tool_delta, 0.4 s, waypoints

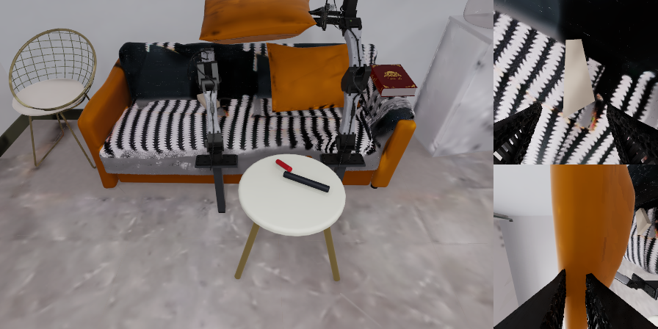R 275 512 1541, -97 0 26, -1 100 -2, 23. L -239 935 1661, -16 93 33, 90 0 43, 94. Camera 1459, -1 68 73, 100 1 0

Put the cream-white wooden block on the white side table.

R500500500500500500477 L532508516506503492501
